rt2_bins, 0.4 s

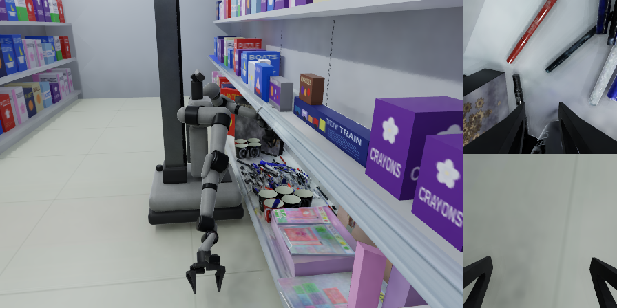R 17 -779 -47, 3 -76 -65, -95 -21 21, 89. L 525 335 109, 26 19 -95, -73 -60 -32, 30. Base. Camera -27 -1802 850, 12 93 -34, 99 -13 0

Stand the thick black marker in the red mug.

0 128 128 128 128 128 128 2 135 146 127 140 128 137 170 128 128 128
